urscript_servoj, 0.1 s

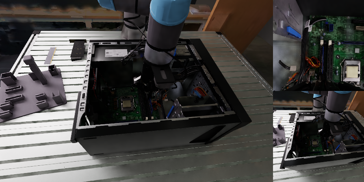R joints 73 -84 125 -131 -89 -198, 465 0 73, 0 0 -100, 0 -100 0, 2. Camera 755 -111 474, -60 13 -79, 12 99 7
servoj([1.2717, -1.4656, 2.1788, -2.2938, -1.5521, -3.4563])
rq_move(250)

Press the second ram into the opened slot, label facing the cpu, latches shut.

servoj([1.2745, -1.4528, 2.1856, -2.3134, -1.5524, -3.4540])
rq_move(255)
